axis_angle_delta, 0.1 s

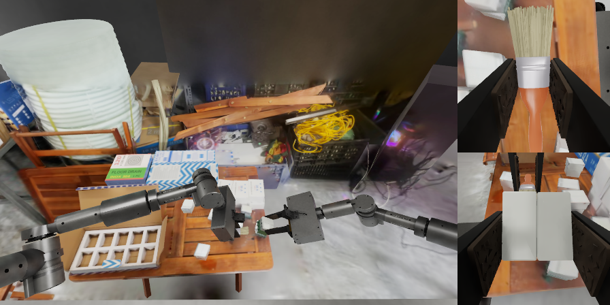R 456 -138 127, 5 86 -51, 100 -6 0, 42. L 451 -24 95, -2 -32 -95, -100 5 0, 23. Base. Camera 81 1 815, 73 0 -68, 0 -100 0

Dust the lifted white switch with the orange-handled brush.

right rotation: 0.86 0.26 0.44 0.1; gripper: 3.6
left position: 0.2 0.3 -1.0; rotation: 0.99 -0.15 0.00 2.8; gripper: 1.7
base: 0.0 0.0 0.0
